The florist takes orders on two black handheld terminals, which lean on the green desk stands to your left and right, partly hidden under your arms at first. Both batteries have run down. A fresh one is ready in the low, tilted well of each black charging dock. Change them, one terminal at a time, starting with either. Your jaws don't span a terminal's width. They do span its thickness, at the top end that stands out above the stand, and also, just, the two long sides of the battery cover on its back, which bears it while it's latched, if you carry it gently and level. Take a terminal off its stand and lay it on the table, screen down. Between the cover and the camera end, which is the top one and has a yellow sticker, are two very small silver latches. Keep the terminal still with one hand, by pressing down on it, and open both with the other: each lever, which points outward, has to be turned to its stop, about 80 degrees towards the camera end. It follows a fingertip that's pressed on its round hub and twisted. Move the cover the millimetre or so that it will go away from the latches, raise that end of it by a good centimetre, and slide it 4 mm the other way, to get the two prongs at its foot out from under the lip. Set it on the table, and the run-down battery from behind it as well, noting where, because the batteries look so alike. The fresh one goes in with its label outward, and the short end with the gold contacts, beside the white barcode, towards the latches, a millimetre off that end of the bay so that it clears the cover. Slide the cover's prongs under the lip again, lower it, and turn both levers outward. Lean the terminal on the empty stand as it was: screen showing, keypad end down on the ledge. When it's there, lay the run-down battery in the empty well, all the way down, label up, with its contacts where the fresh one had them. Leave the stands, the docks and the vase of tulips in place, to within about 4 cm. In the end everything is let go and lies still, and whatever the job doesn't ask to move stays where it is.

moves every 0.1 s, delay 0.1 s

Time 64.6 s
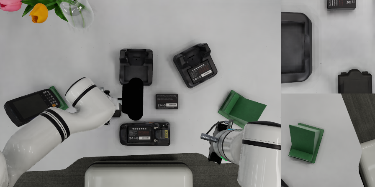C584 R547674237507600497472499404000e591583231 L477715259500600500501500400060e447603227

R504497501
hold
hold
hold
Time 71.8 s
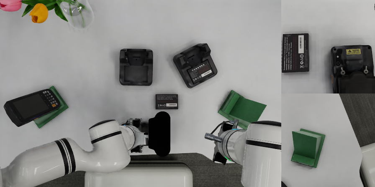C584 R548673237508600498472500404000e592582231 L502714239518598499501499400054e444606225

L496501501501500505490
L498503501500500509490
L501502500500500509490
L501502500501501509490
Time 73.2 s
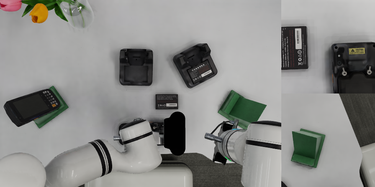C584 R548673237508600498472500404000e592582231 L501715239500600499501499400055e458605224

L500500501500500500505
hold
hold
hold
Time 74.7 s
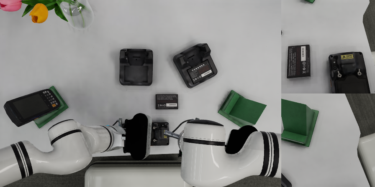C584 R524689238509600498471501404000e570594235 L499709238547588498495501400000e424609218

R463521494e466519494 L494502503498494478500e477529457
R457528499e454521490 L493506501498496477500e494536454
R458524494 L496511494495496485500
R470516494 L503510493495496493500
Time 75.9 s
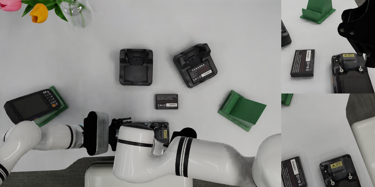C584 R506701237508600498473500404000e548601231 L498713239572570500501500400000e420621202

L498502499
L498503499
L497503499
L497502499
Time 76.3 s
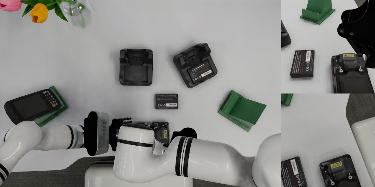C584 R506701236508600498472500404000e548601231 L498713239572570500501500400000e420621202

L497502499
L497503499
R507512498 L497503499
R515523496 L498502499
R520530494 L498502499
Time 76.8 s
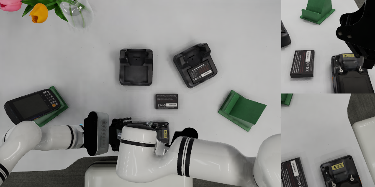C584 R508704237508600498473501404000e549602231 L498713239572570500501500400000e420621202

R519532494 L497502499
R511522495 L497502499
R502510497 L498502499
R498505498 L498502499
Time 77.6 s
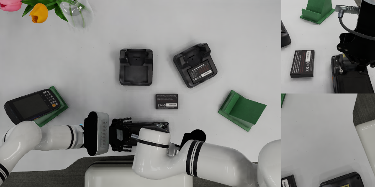C584 R514715235508600498472500404000e553608228 L498713239572570500501500400000e420621202

R500502498500517500500 L497502499
R500502497499525500500 L497502499
R500502496499531500500 L498502499
R499502496499534500500 L498502499
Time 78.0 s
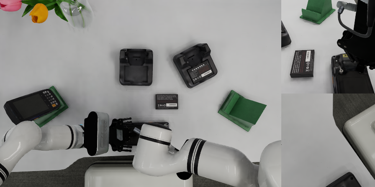C584 R513715235506600495439500421000e554609227 L498713239572570500501500400000e420621202

R500502495499536500500e504502499 L497502499
R500502496499537500500e505502499 L497502499
R499502496499536500500 L498502499
R499502496499536500500 L498502499
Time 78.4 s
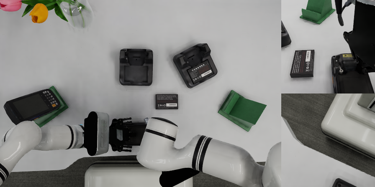C584 R512715235503600493409500459000e556610227 L498713239572570500501500400000e420621202

R498502496499536500500 L497502499
R498502496499537500500 L497502499
R498502496499536500500 L498502499
R498502497499529501500 L498502499
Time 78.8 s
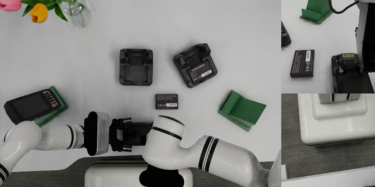C584 R512715235499600492401500515000e559612225 L498713239572570500501500400000e420621202

R498502497499523501500 L497502499
R498502497499513500500 L497502499
R499502496 L498502499
R500502496 L498502499
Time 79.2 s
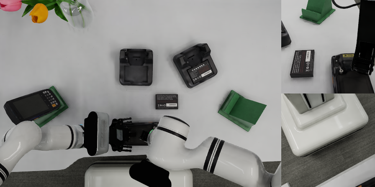C584 R511715235497600492409500541000e561614224 L498713239572570500501500400000e420621202

R500502496 L497502499
R500502496 L497502499
R500502496 L498502499
R500502496 L498502499
R500502496 L497502499
R499501496500505500500 L497502499
R499500496500510500500 L498502499
R500496497499505501500 L498502499
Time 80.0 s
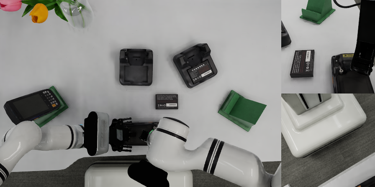C584 R511715235496600493412500547000e561614224 L498713239572570500501500400000e420621202

R501492499500500500500 L497502499
R503494505502480500500 L497502499
R502497507503460500500 L498502499
R503499509503457500500 L498502499
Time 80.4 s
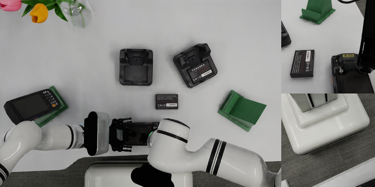C584 R511713235497600494402499519000e561612225 L498713239572570500501500400000e420621202

R502499509503457500500 L497502499
R503500510503456499500 L497502499
R502500510502454499500 L498502499
R501499509501454499500 L498502499
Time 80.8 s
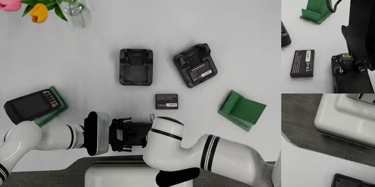C584 R512713238501600496409499459000e558608228 L498713239572570500501500400000e420621202

R501499509501454499500 L497502499
R501500509501453498500 L497502499
R502500509501453498500 L498502499
R501500508499453498500 L498502499
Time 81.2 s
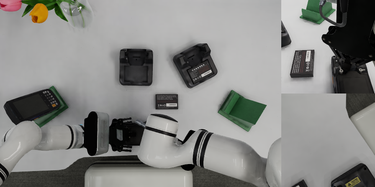C584 R513712242505600500460501408000e554605230 L498713239572570500501500400000e420621202

R501500508499453497500 L497502499
R500502507499462498500 L497502499
R499504503499470498500 L498502499
R500505502500485499500 L498502499
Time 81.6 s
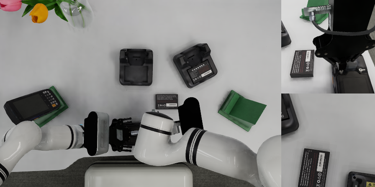C584 R514713245508600502523500403000e551603231 L498713239572570500501500400000e420621202

R498505499 L497502499
R500505499 L497502499
R500505498 L498502499
R500503498 L498502499
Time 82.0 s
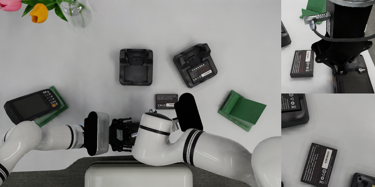C584 R514714246508600503530500405000e550603230 L498713239572570500501500400000e420621202

R500502498e500507496 L497502499
R499502499500492500500e501506496 L497502499
R500503498499484499500 L498502499
R500502499499473499500 L498502499
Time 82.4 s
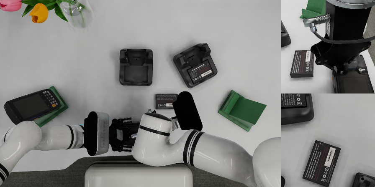C584 R513715246508600504542500409000e551604230 L498713239572570500501500400000e420621202

R499502499500465500500 L497502499
R499502499500464500500 L497502499
R500502499499464500500 L498502499
R500502499499465500500e510505498 L498502499
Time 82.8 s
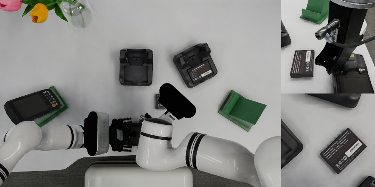C584 R512715247504600507584500445000e552603231 L498713239572570500501500400000e420621202

R500502499500467500500e511507497 L497502499
R500503499500467500500 L497502499
R499502499500465500500 L498502499
R499502498500464500500 L498502499
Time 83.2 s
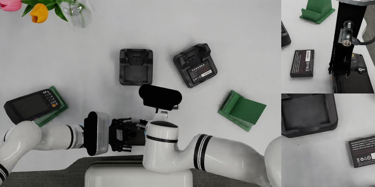C584 R511715247500600509600500496000e556604231 L498713239572570500500500400000e420621202

R499502498500464500500e509505497 L498502499
R500502497499471500500e509508495 L498502499
R501503496499478500500 L498502499
R501503496499489500500 L498502499
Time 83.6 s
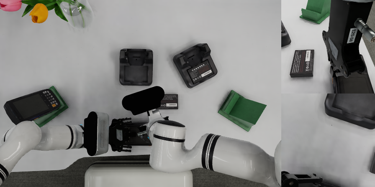C584 R510715248496600509591500542000e558604231 L498713239571570500500500400000e420621202

R502503496 L498502499
R502502496 L498502499
R502502496 L498502499
R502503496 L498502499
R502503496 L498502499
R502502496 L498502499
R502502496 L498502499
R502502496499497499500 L498502499
R502501496499494499500 L498502499
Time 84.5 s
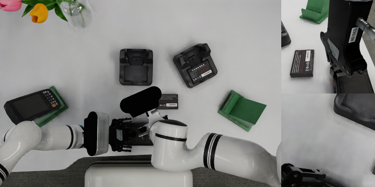C584 R510715248495600508590500544000e559604231 L498713239572570500500500400000e420621202

R501498496499492499500 L498501499
R501494496499491500500e506502499 L498500499
R506483498500497506540e532499498 L498496500500500503500
R513476498499504512540 L499492500500500506500
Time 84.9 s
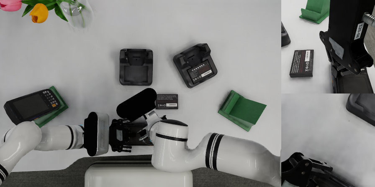C584 R510712246493600507584503554005e563603231 L497713239571571500501499400000e419620203

R529465499496512525540 L501492503502501514540
R524476500497510519527 L501494504503500514540
R539475502496515521514 L504490507505503519540
R525467491492513531506 L503494505503501534531
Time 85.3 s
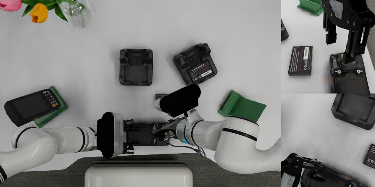C584 R516700244464593503584531544052e590600224 L498710238557582500503497400036e418612212

R537478501492516521500 L508492508505504525518e546475538
R532477498489516523500e529515444 L508493508505504532507e574482529
R520479496492510520500 L504496503503503521500
R526479488486512524500 L512495497501505514500
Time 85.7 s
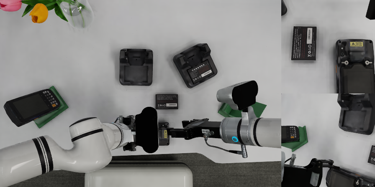C584 R529688244432573502572566523056e609602205 L501708240520598501502500400060e440603226

R526463490484510534500 L500503500500500520500
R525472493485510528500 L509501495500501513500
R511480493490506519500 L507504493499502505500
R502489497495502509500 L501503498
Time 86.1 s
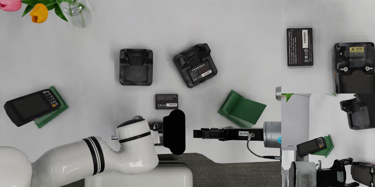C584 R538677242411546500546589503056e608607199 L500710240501600500502500400060e455602227

R499497500499500503500 L502501498
R498499500 L501500498
L501499498
R498499500 L501499498
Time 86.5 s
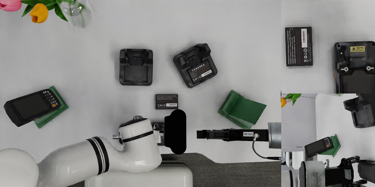C584 R538675242409542500542591500056e606609200 L500710240500600500501500400060e457602226

R498499500
hold
hold
hold
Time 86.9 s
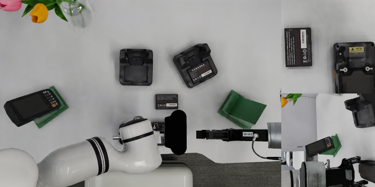C584 R538675242409542500542591501056e606609200 L501710240500600500501500400060e457602226

hold
L501502499
L501503498
L501505497
L500506497
L500504497
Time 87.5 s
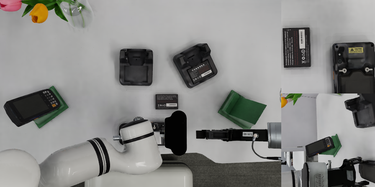C584 R538675242409542500542591501056e606609200 L501711239500600500501500400060e457603226

L501504498
L501505499
L501505499
L501504499
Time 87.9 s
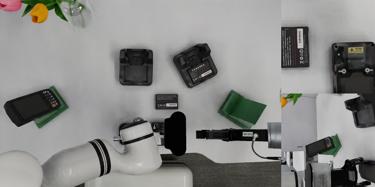C584 R538675242409542500542591501056e606609200 L501713239500600500502500400060e458603225

L501504499
L501505499
L501505499
L501504499
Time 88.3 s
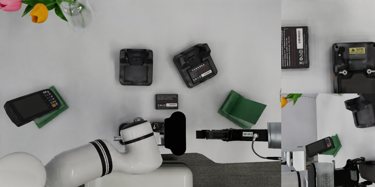C584 R538675242409542500542591501056e606609200 L501715239500600500501500400060e458604224

L500502499
hold
hold
hold
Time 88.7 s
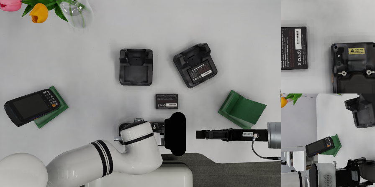C584 R538675242409542500542591501056e606609200 L501715239500600500501500400060e459605224

hold
L500501500501499500460
L500500500500499500460
L500500500500500500460
L500500500500500500460
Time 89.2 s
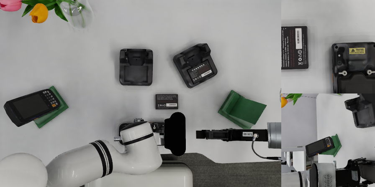C584 R538675242409542500542591501056e606609200 L501715239500600500502500400054e458605224

L500500499500500500460
hold
hold
hold
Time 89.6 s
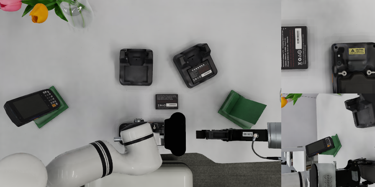C584 R538675242409542500542591501056e606609200 L501715239500600500502500400054e458605224

hold
L500499500
L500498500
L500494501
L500490501
R498501500 L500484502500500498490
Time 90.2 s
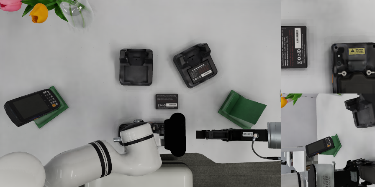C584 R538675242409542500542591501056e606609200 L501714238500600500502500400054e457604225

R495502500 L500480502500501496490
R486507500 L496474506500500489490
R479511500 L494470507500500483490
R474513499 L490469511500499479490
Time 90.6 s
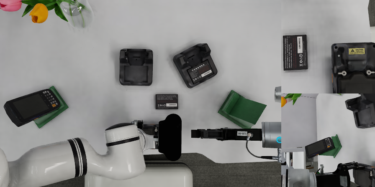C584 R532677242409542500542591501056e604611200 L501703238516599499500499400054e441599228

R473513500 L491469510500499476490
R479510500 L492478508500498482490
R486506500 L494487505500498489490
R494503500 L500492501500499494490
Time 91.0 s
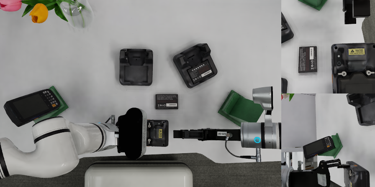C584 R524681242409541500541591501056e602614200 L497694240540592500499500400054e420597225

R498501500 L501496502
L503498501
L503498501
L503498501
L503498501
L502499500
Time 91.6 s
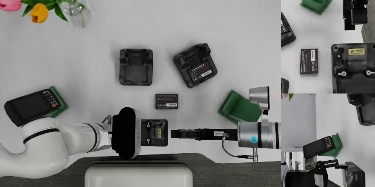C584 R524681242409541500541591501056e601614200 L497693241542591501501500400054e417597223

hold
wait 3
R497501500
R494503500
R490505499
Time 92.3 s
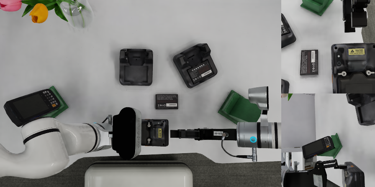C584 R523682242409542500542591500056e601615201 L498693241542591501500501400054e417597223

R487506500
R485506500
R484506501
R486506500
